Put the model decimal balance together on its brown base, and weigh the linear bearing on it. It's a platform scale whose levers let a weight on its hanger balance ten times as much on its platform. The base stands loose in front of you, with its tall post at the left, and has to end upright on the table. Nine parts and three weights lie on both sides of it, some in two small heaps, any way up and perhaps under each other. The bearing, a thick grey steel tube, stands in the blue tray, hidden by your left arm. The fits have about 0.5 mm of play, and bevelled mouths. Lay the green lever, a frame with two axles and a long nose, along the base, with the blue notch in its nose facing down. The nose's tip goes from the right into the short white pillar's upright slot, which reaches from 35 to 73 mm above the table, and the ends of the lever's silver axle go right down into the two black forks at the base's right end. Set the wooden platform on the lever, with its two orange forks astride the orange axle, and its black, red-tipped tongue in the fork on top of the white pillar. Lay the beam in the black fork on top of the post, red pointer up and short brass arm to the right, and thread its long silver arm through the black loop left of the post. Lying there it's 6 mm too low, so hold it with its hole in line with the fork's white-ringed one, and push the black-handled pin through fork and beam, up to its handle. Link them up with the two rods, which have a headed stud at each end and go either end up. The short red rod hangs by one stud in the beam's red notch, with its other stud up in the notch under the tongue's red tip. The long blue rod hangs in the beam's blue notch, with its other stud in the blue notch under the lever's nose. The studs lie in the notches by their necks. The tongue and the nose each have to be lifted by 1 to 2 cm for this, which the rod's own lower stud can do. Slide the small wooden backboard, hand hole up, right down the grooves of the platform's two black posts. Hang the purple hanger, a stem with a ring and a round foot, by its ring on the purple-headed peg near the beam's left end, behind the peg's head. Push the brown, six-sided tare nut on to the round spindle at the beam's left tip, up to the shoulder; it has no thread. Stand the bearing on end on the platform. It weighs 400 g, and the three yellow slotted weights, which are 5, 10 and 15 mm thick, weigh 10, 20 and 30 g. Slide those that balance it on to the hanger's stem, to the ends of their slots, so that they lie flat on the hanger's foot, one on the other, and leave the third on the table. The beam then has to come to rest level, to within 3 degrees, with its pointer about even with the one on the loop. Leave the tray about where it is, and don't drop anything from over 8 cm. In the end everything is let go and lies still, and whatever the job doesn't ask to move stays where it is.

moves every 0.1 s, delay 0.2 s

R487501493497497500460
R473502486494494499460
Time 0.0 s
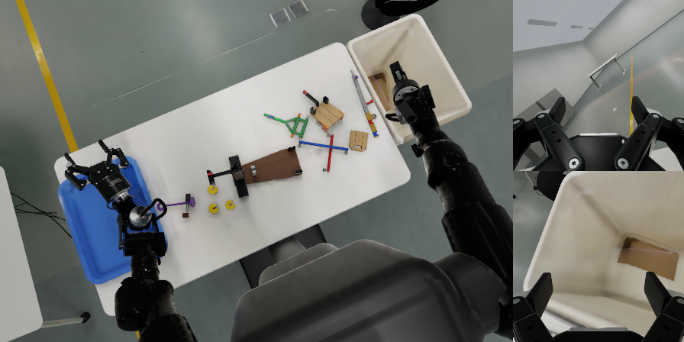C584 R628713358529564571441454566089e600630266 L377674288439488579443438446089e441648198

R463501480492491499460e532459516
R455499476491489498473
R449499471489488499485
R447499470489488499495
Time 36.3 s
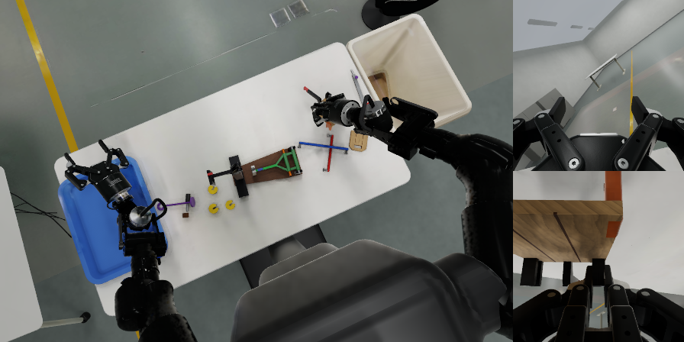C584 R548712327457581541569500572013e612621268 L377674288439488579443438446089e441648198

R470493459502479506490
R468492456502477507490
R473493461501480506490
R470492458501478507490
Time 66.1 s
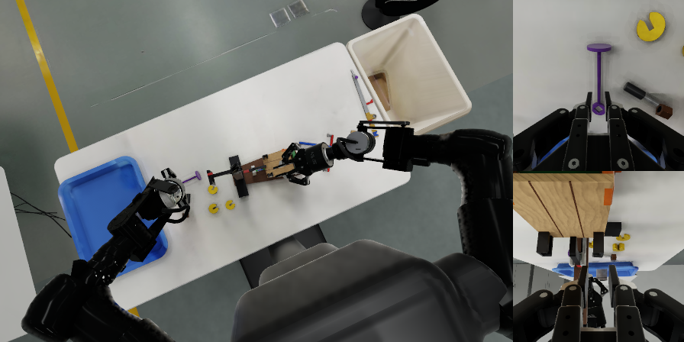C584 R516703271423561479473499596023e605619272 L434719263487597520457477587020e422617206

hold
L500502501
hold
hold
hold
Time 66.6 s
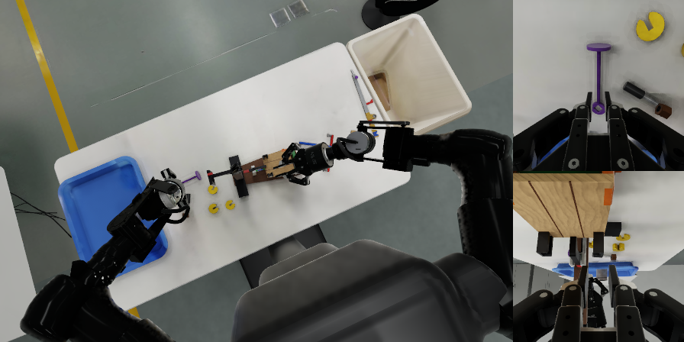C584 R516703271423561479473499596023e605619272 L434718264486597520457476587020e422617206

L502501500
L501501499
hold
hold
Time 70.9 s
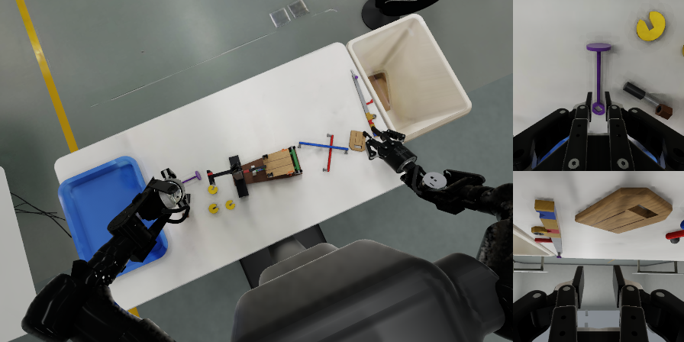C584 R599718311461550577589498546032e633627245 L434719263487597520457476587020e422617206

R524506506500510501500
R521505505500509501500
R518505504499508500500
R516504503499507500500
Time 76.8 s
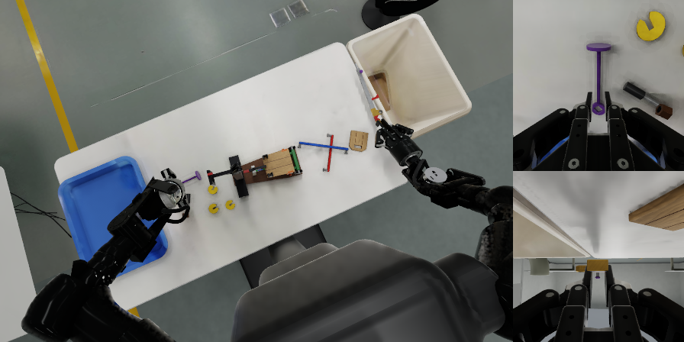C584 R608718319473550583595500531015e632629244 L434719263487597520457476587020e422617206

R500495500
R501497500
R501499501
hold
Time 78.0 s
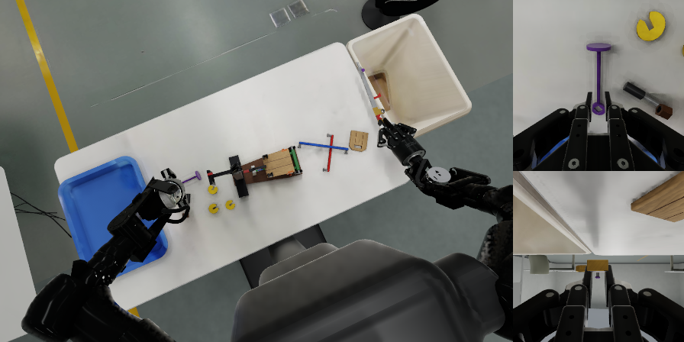C584 R608716319474550583595499531015e633627244 L434719263487597520457476587020e422617206

hold
hold
hold
hold
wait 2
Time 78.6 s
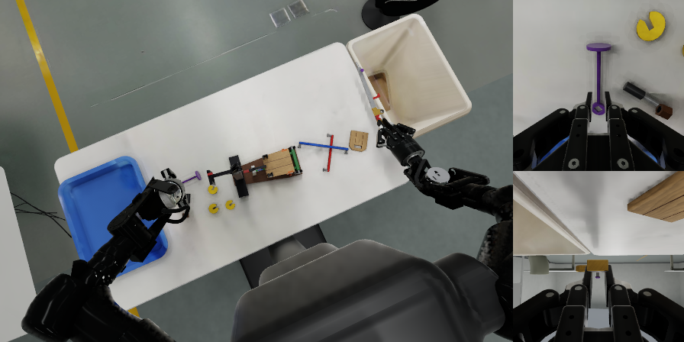C584 R608716319473549583595500531015e633627244 L434719263487597520457476587020e422617206

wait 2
L493500498505500504500
L486499495511500507500
L479499492515500511500
L474499490519501514500
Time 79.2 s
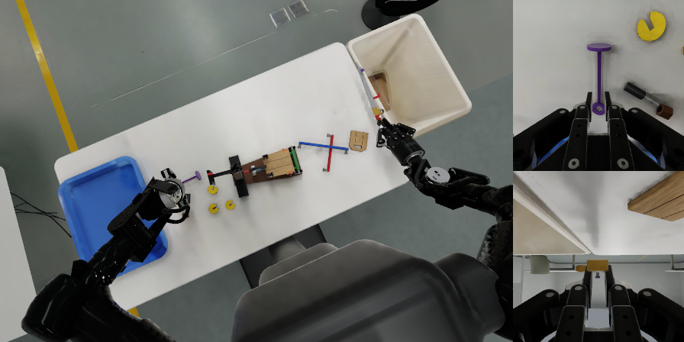C584 R608716319474549583595499531015e633627244 L433719263484596523458473587020e421618203

L473499489519501515500
L474498490519501514500e492507473
L476498490517500513500
L482499491513500510500
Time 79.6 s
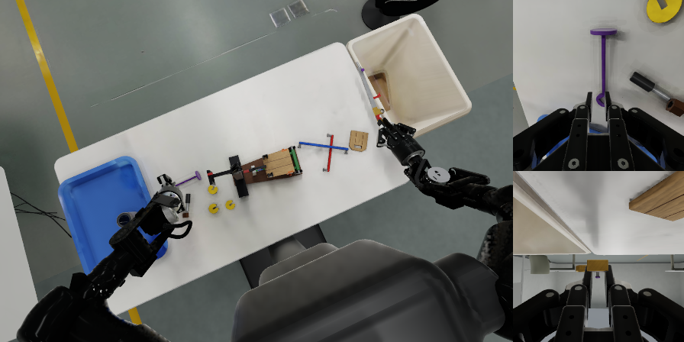C584 R608716319474549583595499531015e633626244 L428719262476591535462458582020e420620198

L485499491511500508500
L487499492509500507500
L488500492508500507500e499501494
L489500493507500506500e499500497
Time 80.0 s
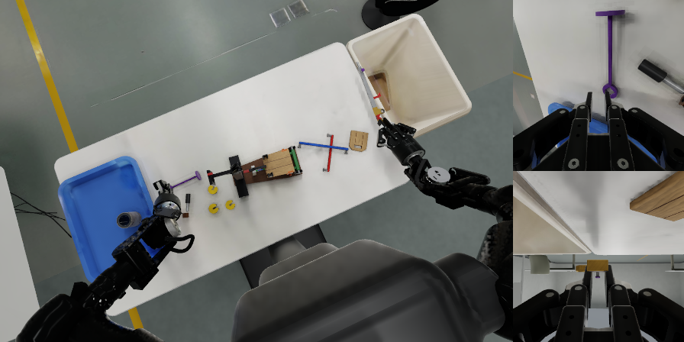C584 R608716319474549583595499531015e633626244 L424718260469584544465447577020e419621194

L489500493507500506500
L490500494507500505500
L491499495506500505500
L494501495504500503500
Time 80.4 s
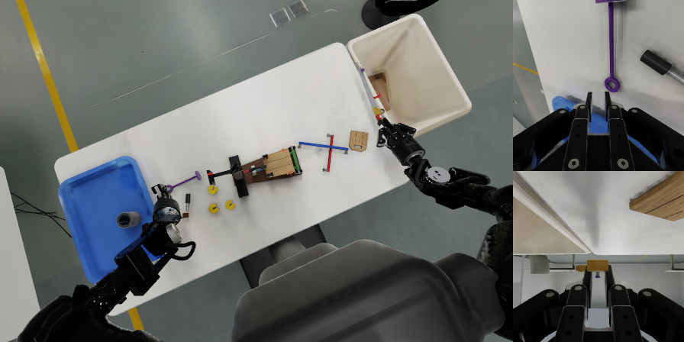C584 R608716319474549583595499531015e633626244 L422718259465580549468441574020e419622193

L496501496502500502500
L498501496
L498501497
L499501497
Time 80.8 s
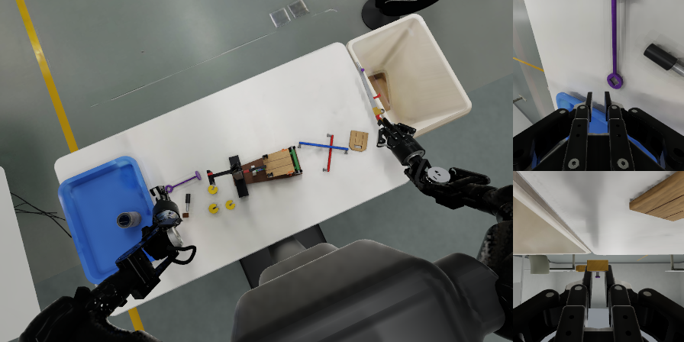C584 R608716319474549583595499531015e633626244 L420718259463577551470438572020e419622192

L500501498
L500501498
hold
hold
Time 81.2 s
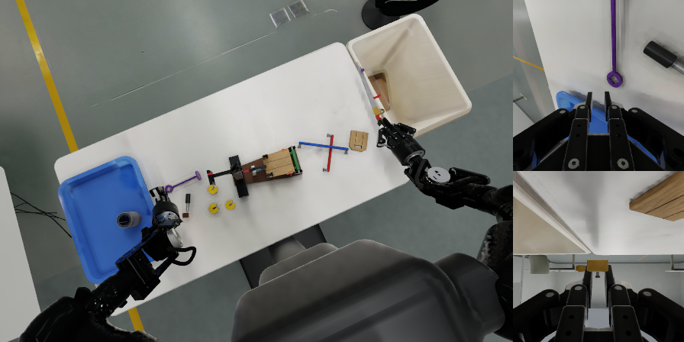C584 R608716319474549583595499531015e633626244 L420718258462577551470437572020e419622192

R489494496505496497490
R479487491511491494490
R469480488516487491490
R462475485520484489490
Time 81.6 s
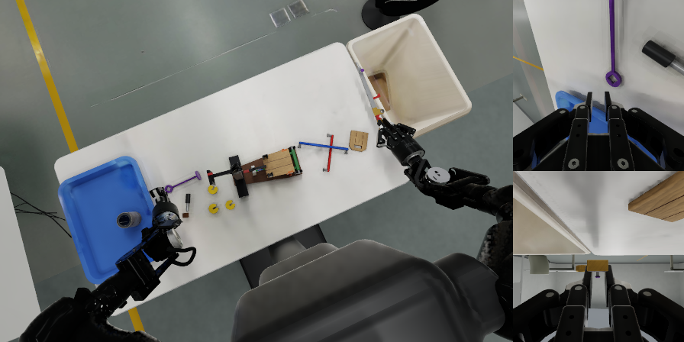C584 R606715318472548583594496533015e633627244 L420718258462577551470438572020e419622192

R458472484522483488490
R455470482524482488490e498509492
R453469482525481488490e498510488
R452468481525480489490
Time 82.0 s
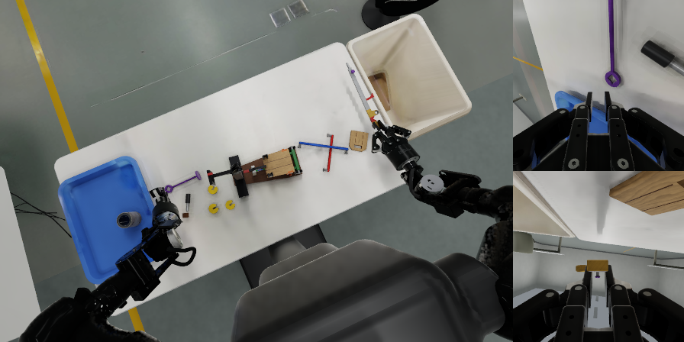C584 R598710314465537586588481544015e633628244 L420718258463578551470438572020e419622192

R453468480526480488490
R453467480526480488490
R453467479526480488490e500513476
R453468479526480488490e501515468
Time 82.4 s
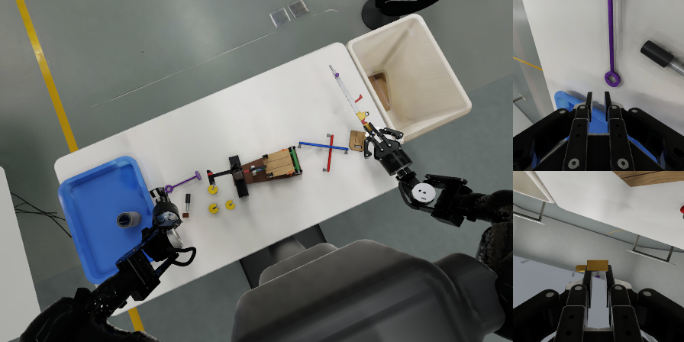C584 R589704311456526586579466551015e632630241 L420718258463578551470438573020e419622192

R453468479526481487490
R454469479526481486490
R456469479526481486490
R456469479527481486490
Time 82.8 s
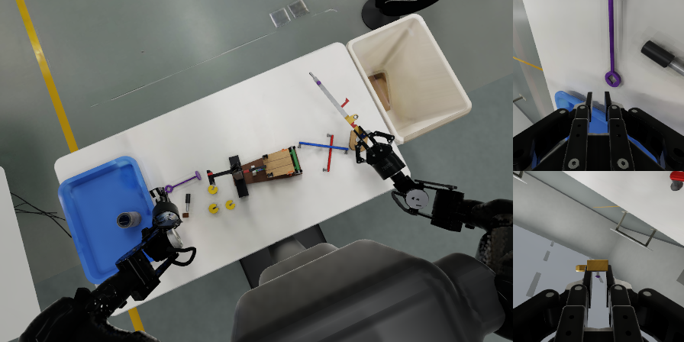C584 R577698306444514582567450554015e632633236 L420718258463577551470438572020e419622192

R457470480527481486490e496513470
R457470480527481485490
R457471480526482485490
R457472479526482485490
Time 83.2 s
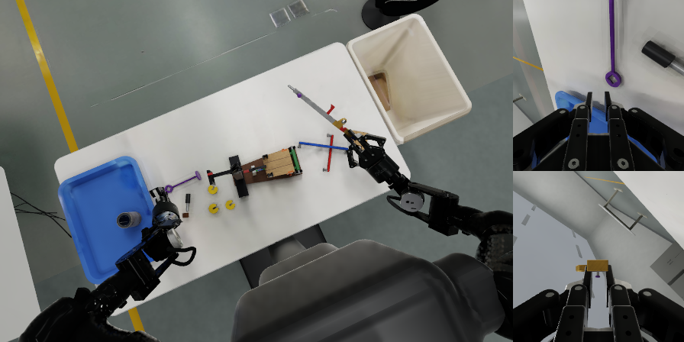C584 R567691301433504574553433552015e632635230 L420718258463577551470438572020e419622192

R457471479526482485490e496506486
R456471479526481486490
R456471480527481486490
R456472479526481486490
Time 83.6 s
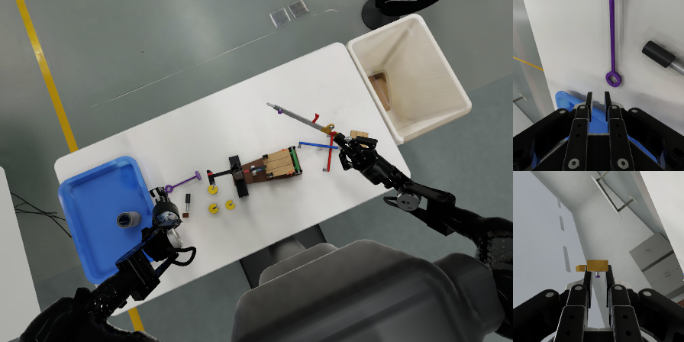C584 R556683296422497562536417542015e631637227 L420718258463577551470438572020e419622192

R455472479526481486490e497503496
R455470480527481486490e497503497
R455471481527481486490
R457473481525482486490
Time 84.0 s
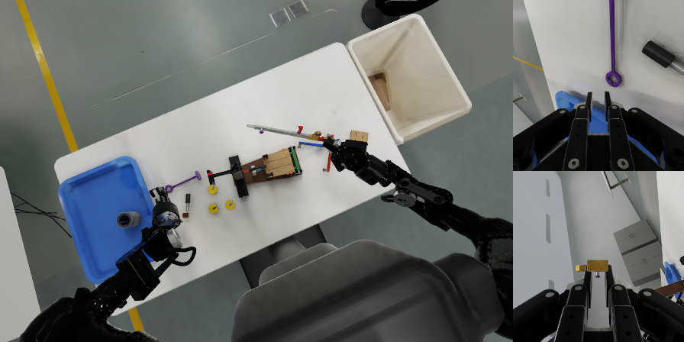C584 R547678291414495550524408531015e631637226 L420718258463577551470438572020e419622192

R466479485521486489490
R469480487519487490490e497503501
R474483489517489491490e496504500
R477485490515490492490
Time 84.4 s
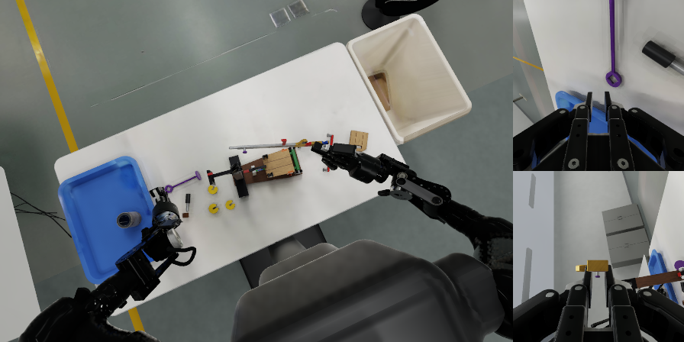C584 R538673287407495537512402517015e630638226 L420718258463577551470438572020e419622192

R478487491513491493490
R483489493511492495490
R487494495508494496490
R490499497506496497490e493507498
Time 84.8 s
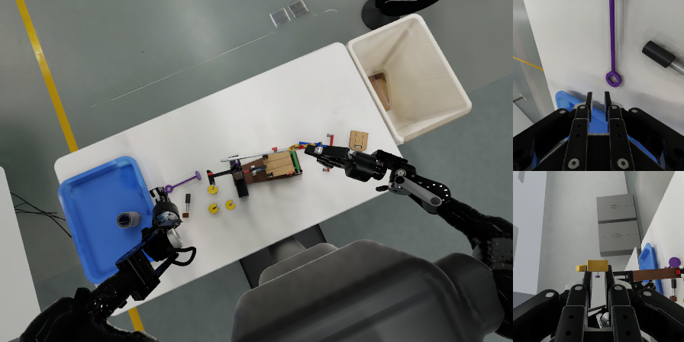C584 R533670284404497529505400506015e630638227 L420718258463577551470438572020e419622192

R493502498505497498490e491508496
R494504499504498498490
R496507499503498499490
R497508499502499499490
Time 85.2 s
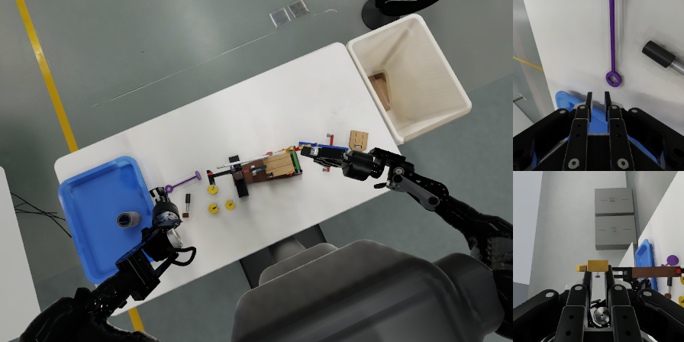C584 R530670283403498526503400501015e628640227 L420718258463577551470438572020e419622192

R498507500
R498504501
R499502501e495505496
Re496504496
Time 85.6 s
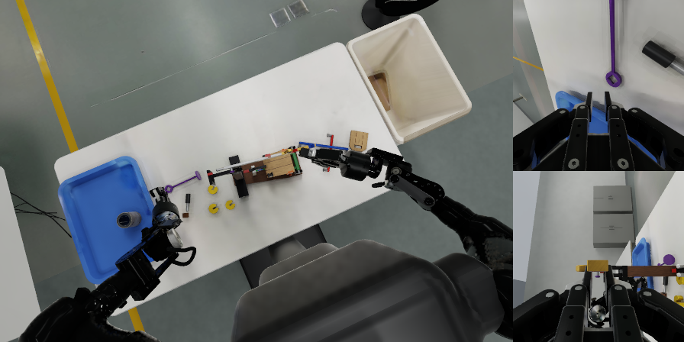C584 R530672283403498525502400500015e627641226 L420718258463577551470438572020e419622192

hold
hold
hold
hold
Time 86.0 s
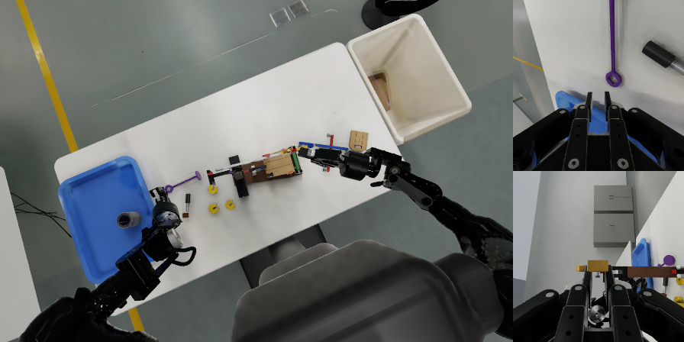C584 R529672283403498525502400500015e626642226 L420718258463577551470438572020e419622192

hold
hold
hold
hold
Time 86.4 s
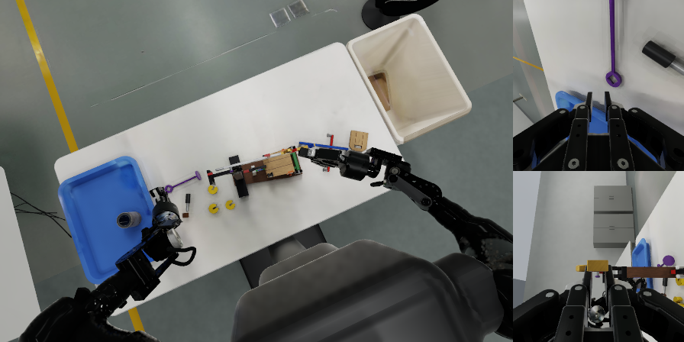C584 R529672283403498525502400500015e626642225 L420718258463577551470438572020e419622192

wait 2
R500501498500499499490
R499502497
R500503496
R499503496
R500504497
R500504497e495505494
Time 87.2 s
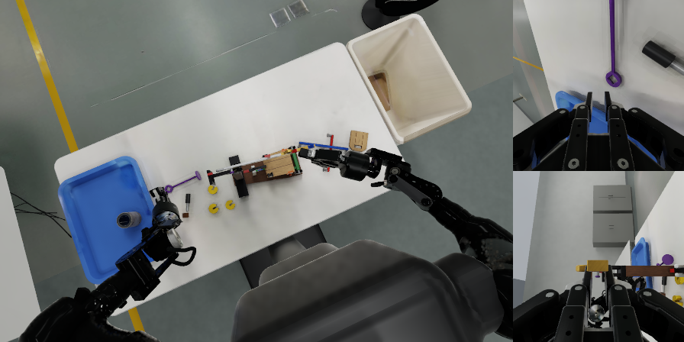C584 R529672282403499525502400500015e626642225 L420718258463577551470438572020e419622192

R500503499e494506494
R500504500
R499503502
R499504503
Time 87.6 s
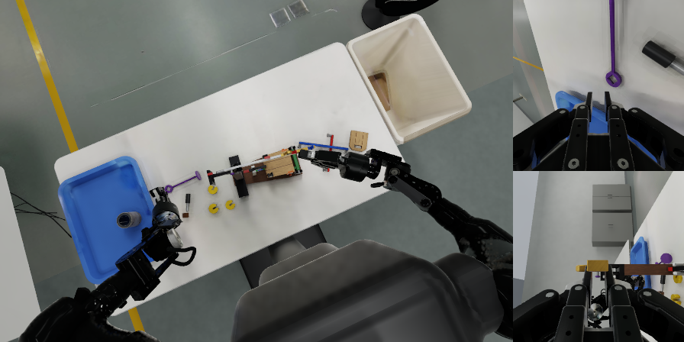C584 R529673282403499524501400500015e625642225 L420718258463577551470438572020e419622192

R498504503
R498503503
R498502502
R499502500e493506496
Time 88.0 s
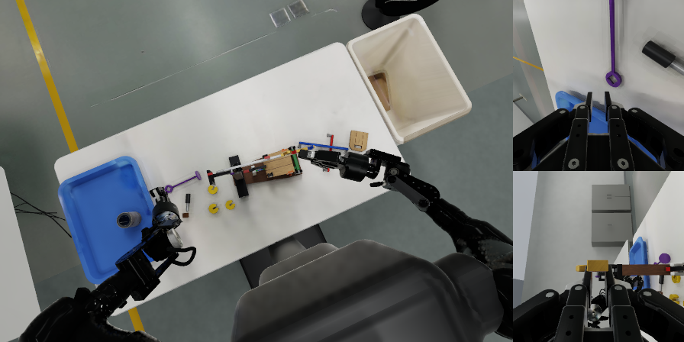C584 R529674282403499524501400500015e624643224 L420718258463577551470438572020e419622192

R499502499e493506494
R499503498
R500505499
R500506499
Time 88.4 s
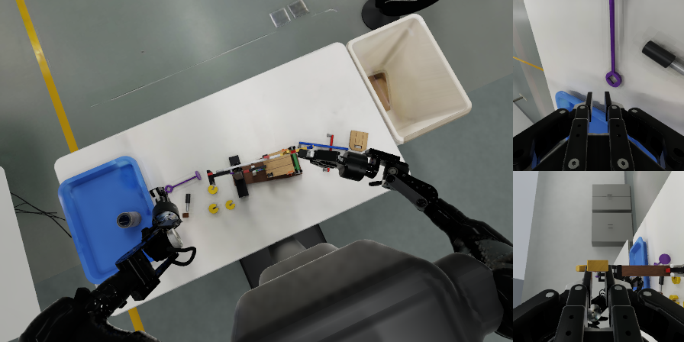C584 R529674282403499524501400500015e623644224 L420718258463577551470438572020e419622192

R499506500
R499506500
R499504500
R499503501
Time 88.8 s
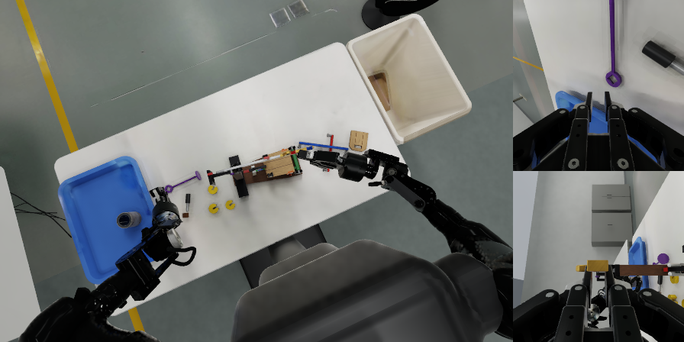C584 R529676282403499524501400500015e622645223 L420718258463577551470438572020e419622192

hold
hold
hold
hold
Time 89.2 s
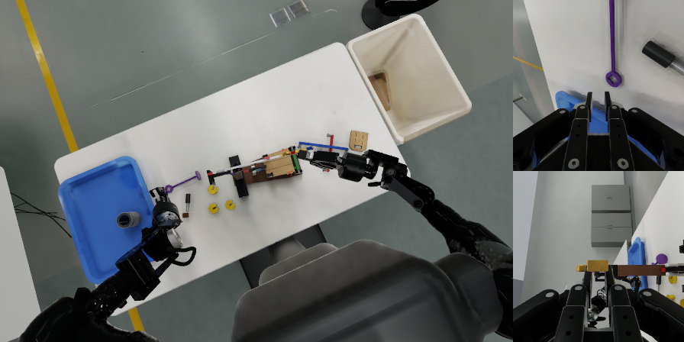C584 R529677282403499525501400500015e622645223 L420718258463577551470438572020e419622192

hold
hold
hold
hold
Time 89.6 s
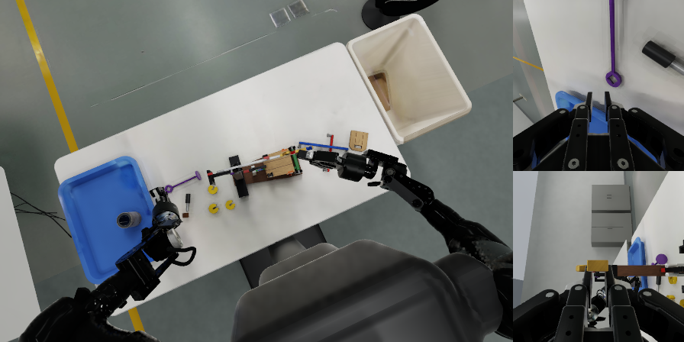C584 R529677282403499524501400500015e621645223 L420718258463577551470438572020e419622192

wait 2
R499504500
R499508500
R496511499
R493513499
R484511497
R476508495
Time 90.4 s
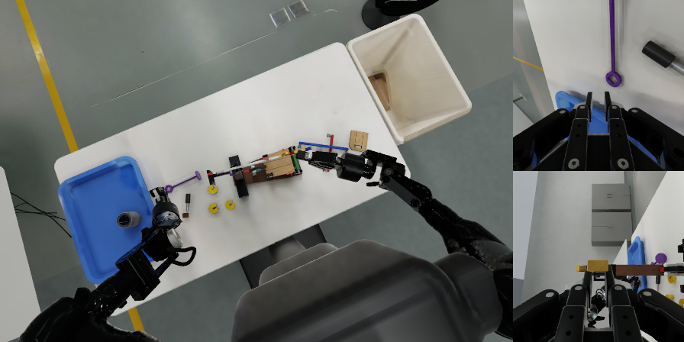C584 R528678282403499524501400500015e620646224 L420718258463577551470438572020e419622192

R469505493
R465504492
R462503491
R460501490
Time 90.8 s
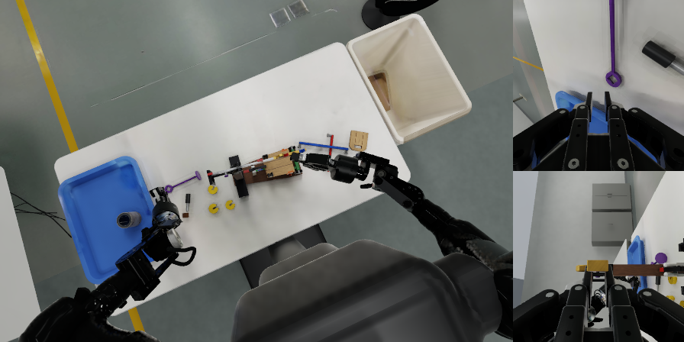C584 R522680280403499524501400500015e616648223 L420718258463577551470438572020e419622192

R459500490
R459500490
R459500490
R460500490
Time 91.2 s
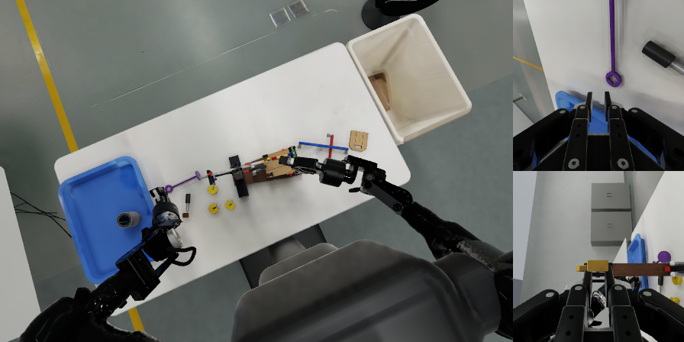C584 R514681278403499524501400500015e612650223 L420718258463577551470438572020e419622192

R467500492e486504507
R472500494e490503509
R476500495
R479501496
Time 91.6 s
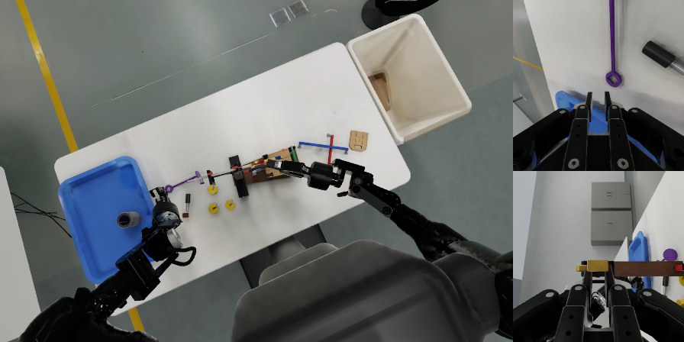C584 R506680276403499524501400500015e608652223 L420718258463577551470438572020e419622192

R481501496
R483501497
R485501497e495501509
R487501498e496500510
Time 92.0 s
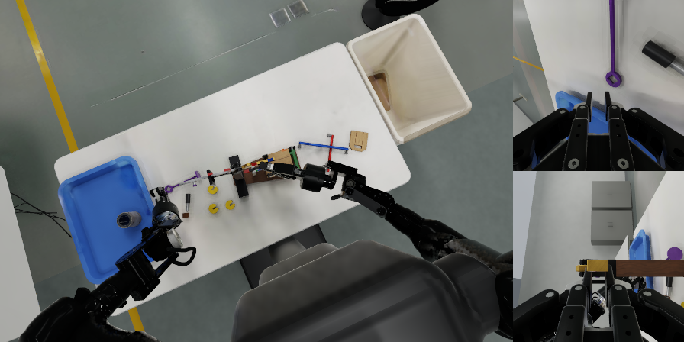C584 R501680275403499524501400500015e607652224 L420718258463577551470438572020e419622192

R491502498
R492502498
R493503499
R493503499
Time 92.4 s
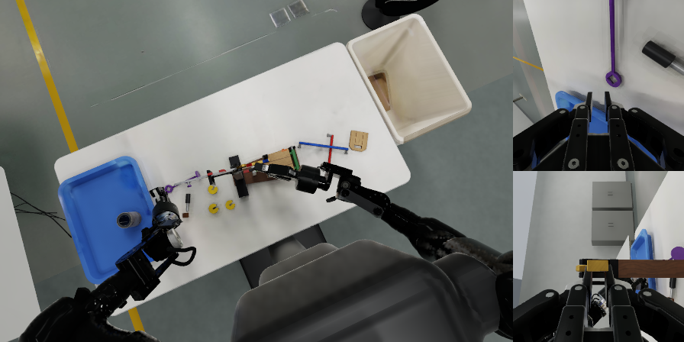C584 R498680274403498524502400500015e605652226 L420718258463577551470438572020e419622192

R493502499
R494502499e499499507
R496501499e500499507
R497501500
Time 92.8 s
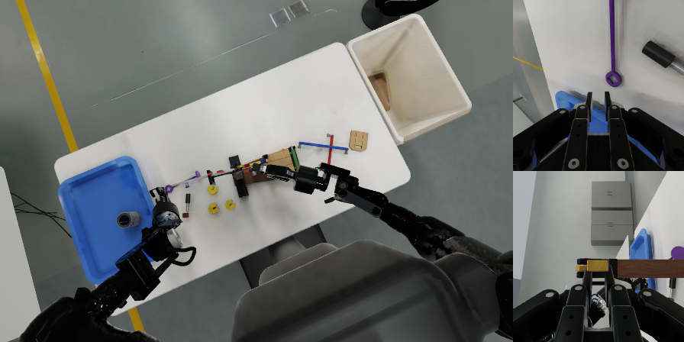C584 R497681274403499524501400500015e605652227 L420718258463577551470438572020e419622192

hold
hold
hold
hold
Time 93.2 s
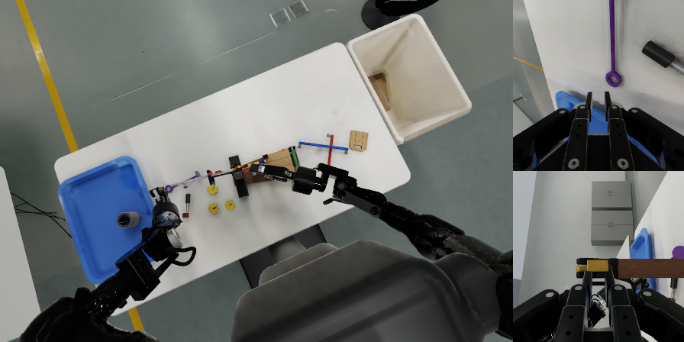C584 R496681273403499524501400500015e605652228 L420718258463577551470438572020e419622192

hold
hold
hold
hold
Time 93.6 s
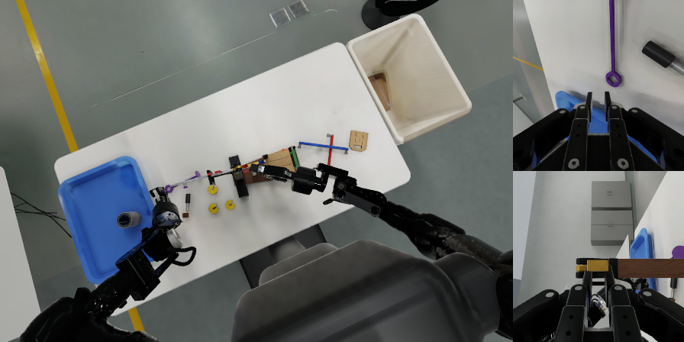C584 R496681273403499524501400500015e605652228 L420718258463577551470438572020e419622192

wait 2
L503500500497507501515
L505500501494514502515
L507500501492521502510
L507499502490525503500
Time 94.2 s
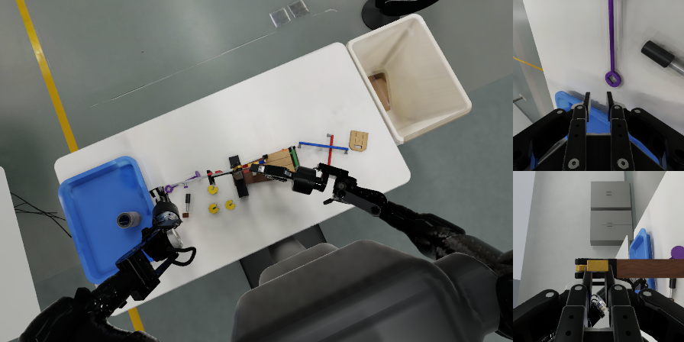C584 R496681273403499524501400500015e605652228 L421718258464578551472439574033e419621193

L507499501489528503500
L507500500488529504500
L507500500487530504500e501471523
L507500499487531504500e503472524
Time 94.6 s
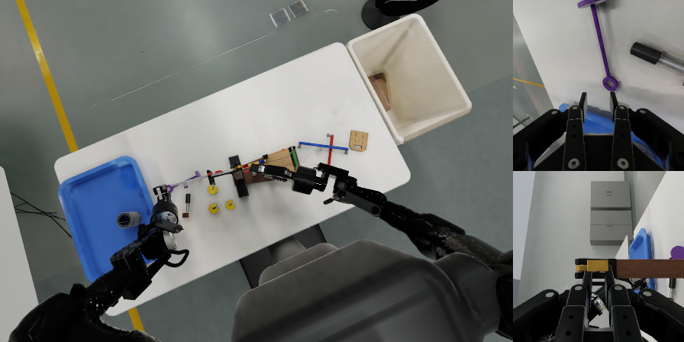C584 R496681274403499524501400500015e605652228 L423719259474582551491445583034e418616197

L507500499486531505500
L509500499486532504500
L508499499486532505500
L508499499486532504500
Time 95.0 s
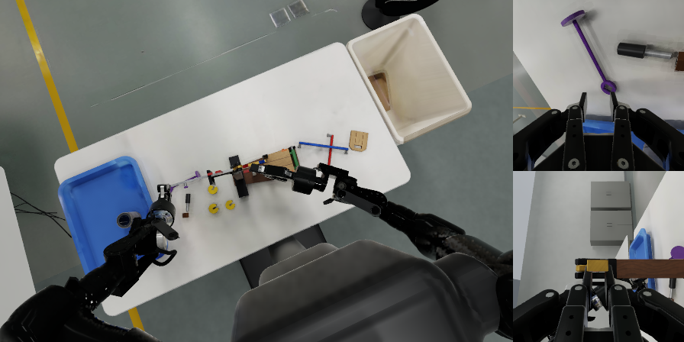C584 R496681274403499524501400500015e605652228 L426719259484586548512454588034e419610201

L508499499486532505500
L508499499486532505500
L507499499486532505500
L507499499486532504500
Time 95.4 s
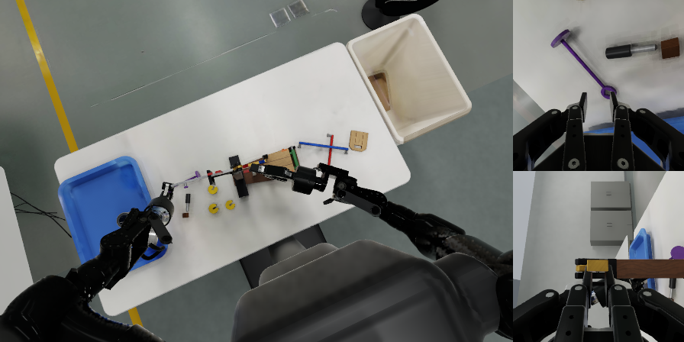C584 R496681274403499524501400500015e605652228 L428719258492591541535463586034e420606206

L507499499486532504500
L507499499486532504500
L507499499486532504500
L507499500487533505500
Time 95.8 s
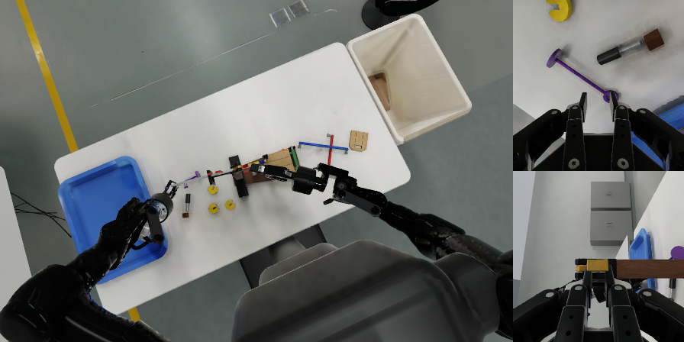C584 R496681274403499524501400500015e605652228 L430719258499594534553472580034e423604211

L507499500487533505500
L507498500487533505500
L507498500486532505500
L506498500486532504500
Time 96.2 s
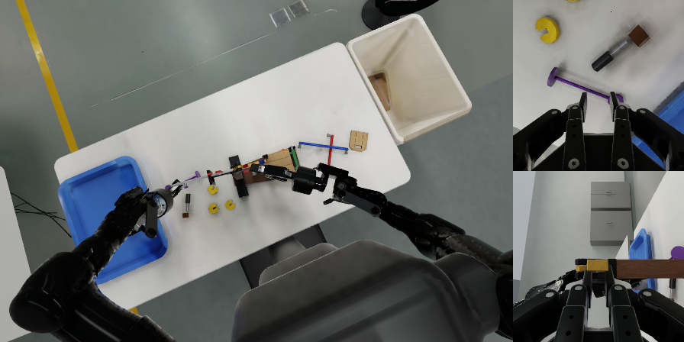C584 R496681274403499524501400500015e605652228 L433720258503597524572481566034e426603216

L506498500486532504500e520504521
L506498500486532504500
L507498500487532504500
L507497500487532504500
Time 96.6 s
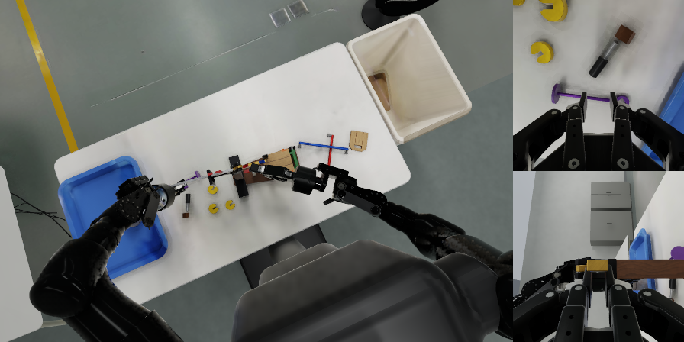C584 R496681274403499524501400500015e605652228 L435720257505599512587489548034e431604221

L506497500487532504500
L510497502487532503500
R499500498 L514497502486532503500
R498500496 L517497502486532502500
